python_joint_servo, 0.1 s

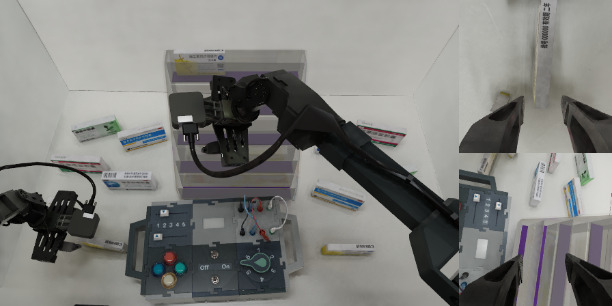R joints 38 9 -5 20 60 -72, 350 64 331, 14 52 -84, 94 18 27, 42. L joints 27 3 51 -18 40 138, 227 367 83, 2 -20 -98, -99 13 -4, 36. Camera 14 7 862, 49 2 -87, 3 -100 0
right.servo_j([0.658, 0.158, -0.082, 0.348, 1.044, -1.259])
right.gripper.move(0.042)
left.servo_j([0.465, 0.057, 0.897, -0.309, 0.703, 2.414])
left.gripper.move(0.036)

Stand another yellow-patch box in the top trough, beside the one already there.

right.gripper.move(0.043)
left.servo_j([0.451, 0.130, 0.909, -0.347, 0.621, 2.448])
left.gripper.move(0.028)
